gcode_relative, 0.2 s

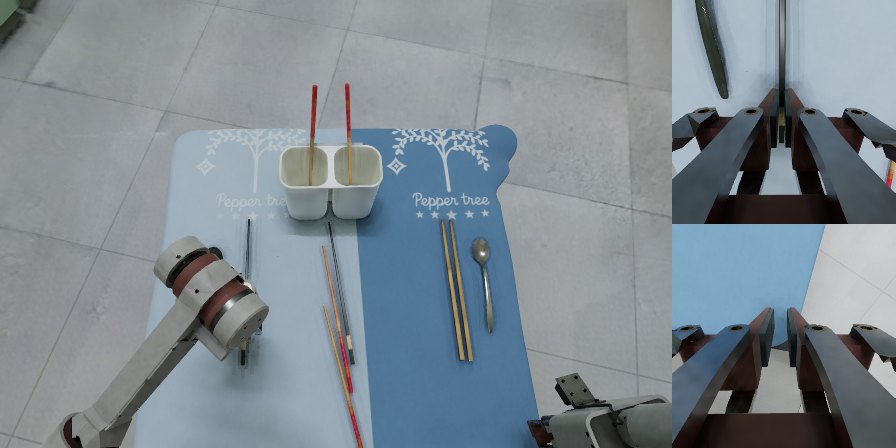R 355 -143 73, 0 0 -100, 21 -98 0, 12. L 499 259 25, 0 -1 -100, 0 -100 1, 5. Camera 370 145 718, 40 -4 -92, -4 -100 3

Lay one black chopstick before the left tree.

T1 G91 G1 X0.0 Y0.0 Z0.0 A0.0 B0.0 C0.0 S11.9
T2 G91 G1 X-0.2 Y0.7 Z-6.1 A0.0 B0.0 C0.0 S0.0
